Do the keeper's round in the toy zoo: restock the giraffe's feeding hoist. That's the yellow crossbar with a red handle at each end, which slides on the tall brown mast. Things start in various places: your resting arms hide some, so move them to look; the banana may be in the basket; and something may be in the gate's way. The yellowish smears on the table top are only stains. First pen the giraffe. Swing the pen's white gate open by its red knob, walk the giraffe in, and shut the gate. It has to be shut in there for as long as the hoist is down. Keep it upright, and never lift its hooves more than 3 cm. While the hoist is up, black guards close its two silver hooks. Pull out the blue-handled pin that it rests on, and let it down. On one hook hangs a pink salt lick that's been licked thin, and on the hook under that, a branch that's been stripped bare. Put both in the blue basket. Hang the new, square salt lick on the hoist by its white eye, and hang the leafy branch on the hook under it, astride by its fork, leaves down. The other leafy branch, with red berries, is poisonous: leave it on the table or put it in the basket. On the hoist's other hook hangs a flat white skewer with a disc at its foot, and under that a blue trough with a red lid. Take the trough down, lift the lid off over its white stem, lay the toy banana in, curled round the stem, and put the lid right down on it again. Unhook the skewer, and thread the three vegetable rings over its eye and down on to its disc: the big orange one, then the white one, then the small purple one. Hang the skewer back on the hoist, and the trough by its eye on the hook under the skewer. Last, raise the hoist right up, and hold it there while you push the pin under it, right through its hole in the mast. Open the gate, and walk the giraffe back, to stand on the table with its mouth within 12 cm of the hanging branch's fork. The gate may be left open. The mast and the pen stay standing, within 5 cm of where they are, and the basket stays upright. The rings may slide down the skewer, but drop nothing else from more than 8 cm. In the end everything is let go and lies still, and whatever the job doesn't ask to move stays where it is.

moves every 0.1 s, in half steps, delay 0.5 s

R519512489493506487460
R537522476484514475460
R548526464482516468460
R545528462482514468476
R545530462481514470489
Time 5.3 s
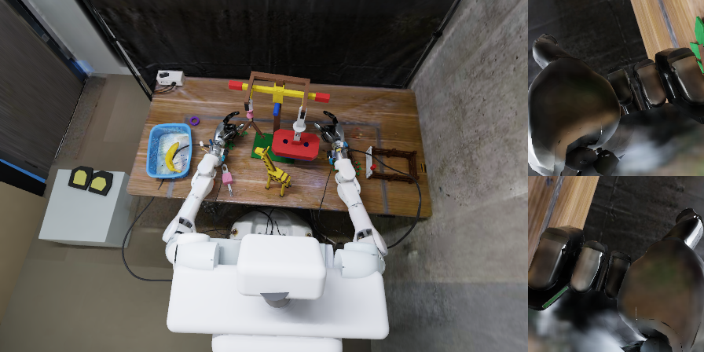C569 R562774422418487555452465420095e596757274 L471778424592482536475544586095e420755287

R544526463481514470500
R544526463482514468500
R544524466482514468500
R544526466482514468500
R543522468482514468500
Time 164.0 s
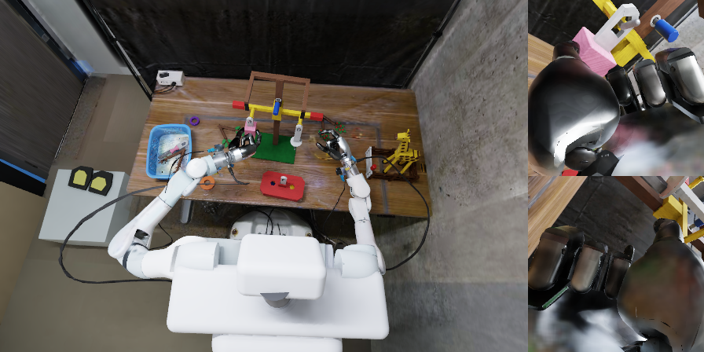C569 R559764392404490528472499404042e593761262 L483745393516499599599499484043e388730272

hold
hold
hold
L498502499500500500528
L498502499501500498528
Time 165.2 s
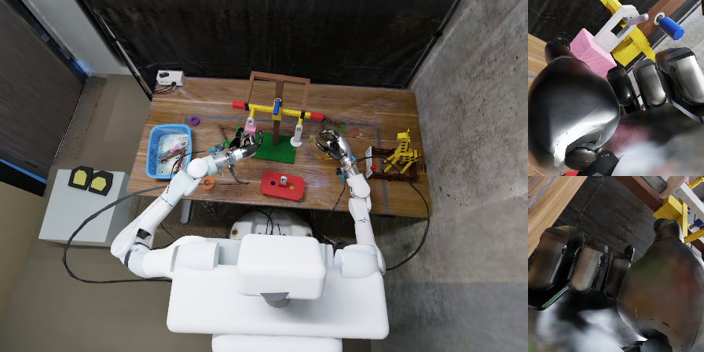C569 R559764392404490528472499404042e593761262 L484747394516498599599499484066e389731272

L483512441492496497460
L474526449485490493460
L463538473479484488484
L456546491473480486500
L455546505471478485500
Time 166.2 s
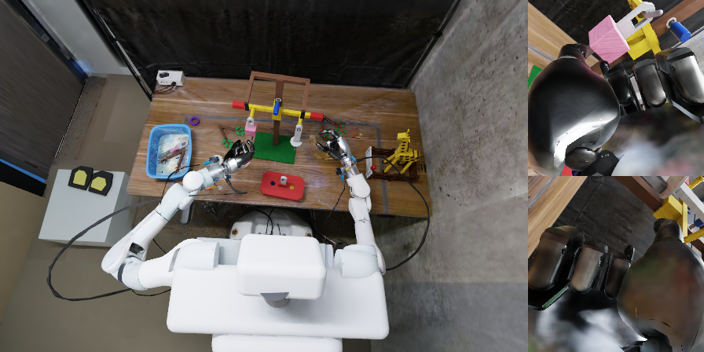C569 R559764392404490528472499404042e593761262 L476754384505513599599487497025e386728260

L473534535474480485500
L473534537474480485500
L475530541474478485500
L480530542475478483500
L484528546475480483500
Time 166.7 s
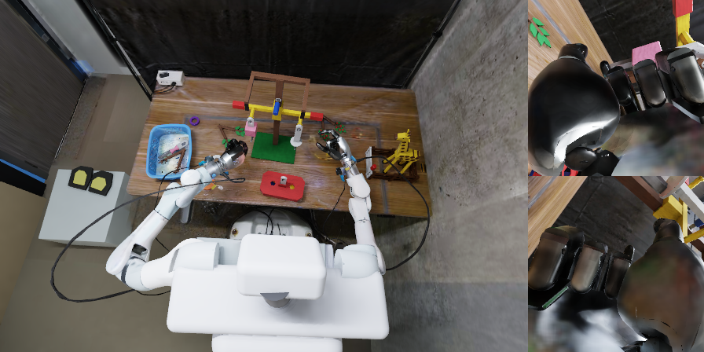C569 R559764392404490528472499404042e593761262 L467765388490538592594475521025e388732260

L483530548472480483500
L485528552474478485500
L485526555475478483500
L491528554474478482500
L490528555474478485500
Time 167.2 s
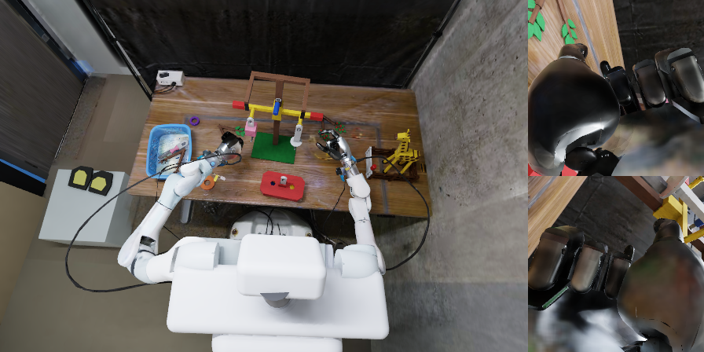C569 R559764392404490528472499404042e593761262 L461775397482561577584469544025e393738268

L492526555474480485500
L494526556474480482500
L493528558474478482500
L493528558474478482500
L497528556472480483500
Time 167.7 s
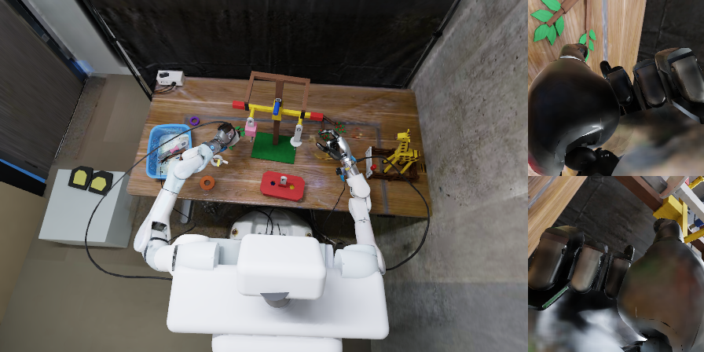C569 R559764392404490528472499404042e593761262 L457784408480581555569471567025e401744281

L497528556472480483500
L499514537485488490500
L498512532487488490500
L498518532485488490500
L497520533483486489500
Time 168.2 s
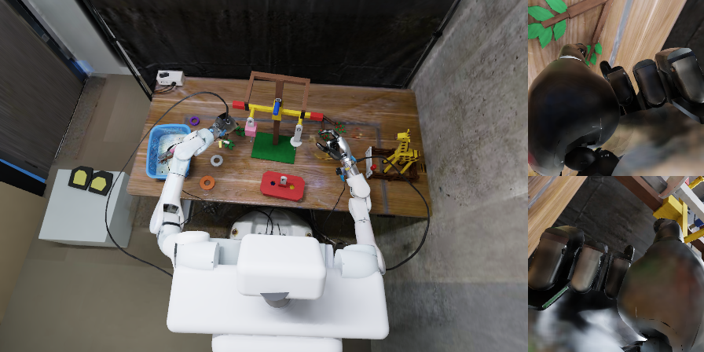C569 R559764392404490528472499404042e593761262 L455792420485594530550481584025e411745297

L500506523491492493500
L499504517492494494500
L499508517491494495500
L500508516491494495500
L502504514494494495500
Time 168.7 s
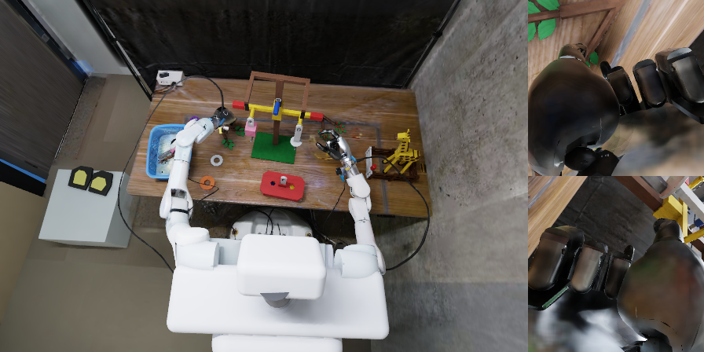C569 R559764392404490528472499404042e593761262 L454799429492599513538491592025e419741310

L500506513494496495500
L500506513494496495500
L499504514492494497500
L500502510495496496500
L501498506
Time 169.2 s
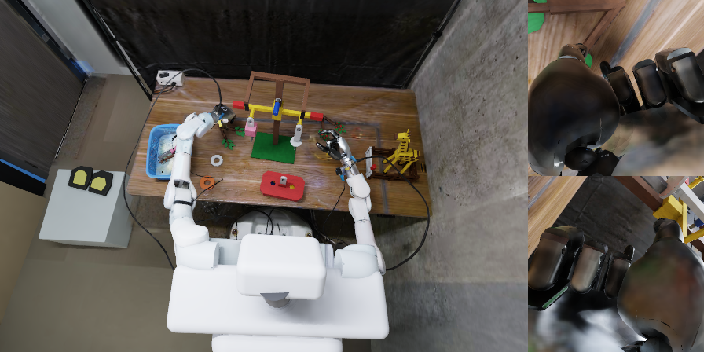C569 R559764392404490528472499404042e593761262 L454801433497600505532496595025e423736318

hold
hold
hold
hold
hold
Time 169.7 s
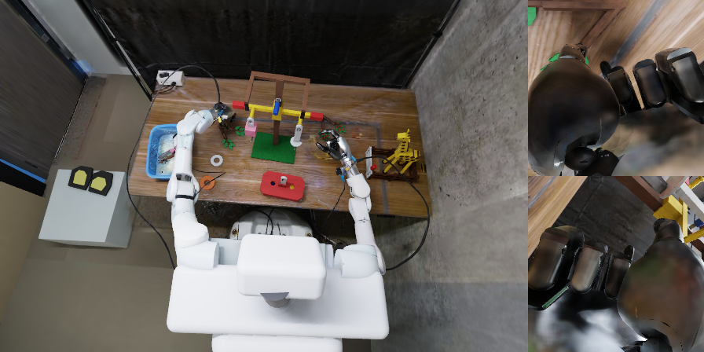C569 R559764392404490528472499404042e593761262 L454803435500600500528500596025e426732322

hold
L501528498
L501554498
L499560494
L500546497
L499522502499498502487
L500510500499498502487
L500504500502500501482
L500504500502500501488
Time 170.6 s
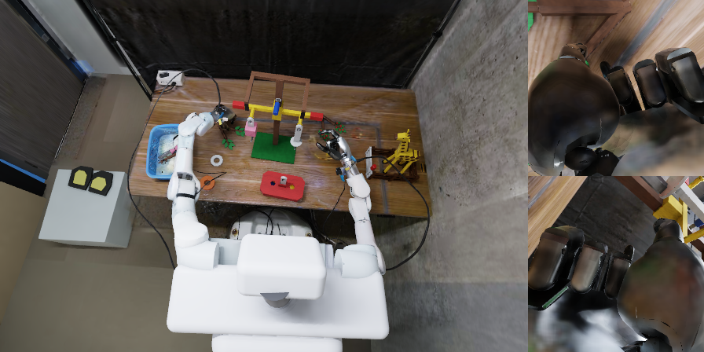C569 R559764392404490528472499404042e593761262 L454809435500600500529500596025e427731324

L500504500500500500492
L497502500500500500492
L496502499499500502492
L497480498
L498458499
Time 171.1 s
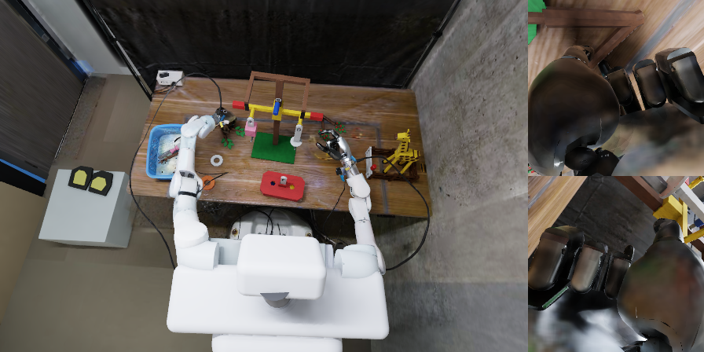C569 R559764392404490528472499404042e593761262 L454813435500600500528500596011e429730325

L499442502
L498442503
L496466502
L496486502
L497500498
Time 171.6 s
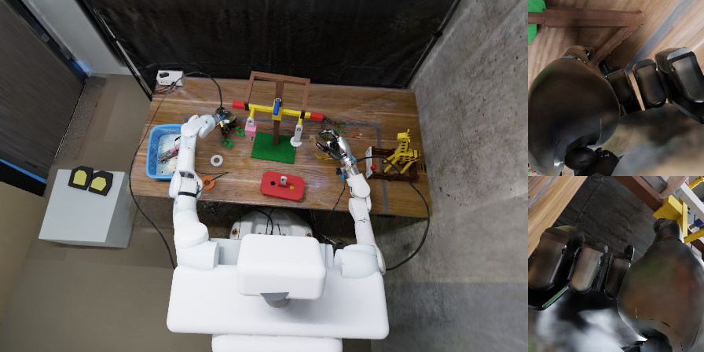C569 R559764392404490528472499404042e593761262 L454811435499600499528501596011e428730325

hold
hold
hold
hold
L505492481515506504493
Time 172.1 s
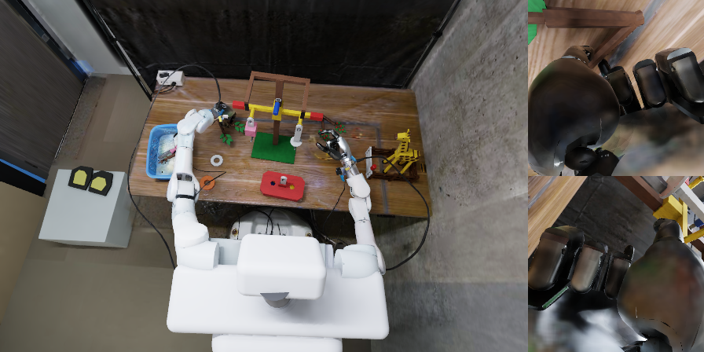C569 R559764392404490528472499404042e593761262 L454802435499600500528501596011e426733322

L514482463528512509493
L519488444531516512493
L521494438531518512493
L520490439531518512493
L517490440531518512493
L517490440533518510493
L517492437534516512493
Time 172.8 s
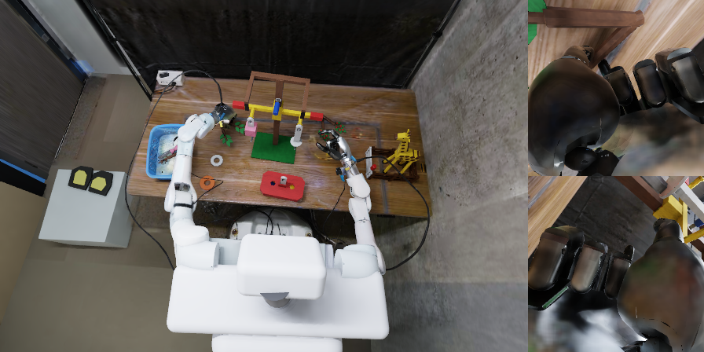C569 R559764392404490528472499404042e593761262 L456798432496599513533490594011e421740313

L518494435531516512493
L519494434530518511493e462500419
L518492438531518512493
L517494440531516512493
L525498436530518511493
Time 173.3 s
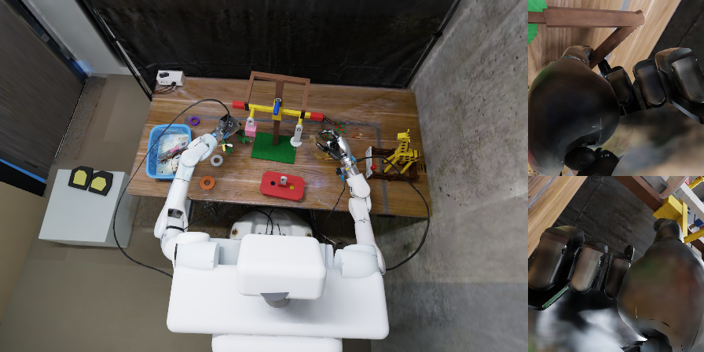C569 R559764392404490528472499404042e593761262 L460794420490590543549467581011e412749291

L524496440530518511493
L524494443530516511493
L528494445530516511493
L531492448530518511493
L531490451531518512493
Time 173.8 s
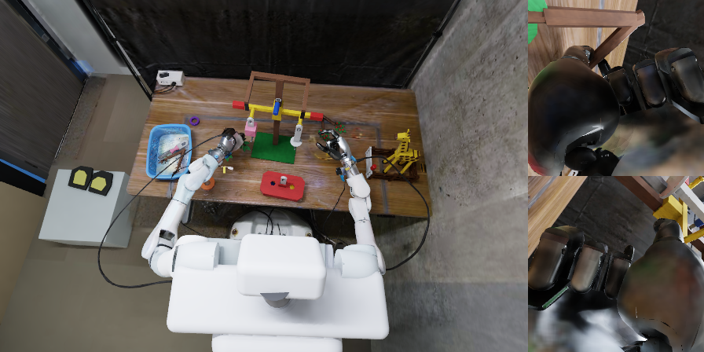C569 R559764392404490528472499404042e593761262 L464789407489572569564452560011e405750272

L533486457531516512493
L535488462530516511493
L539484467530518511493
L542480472530518511493
L546476480531516509493
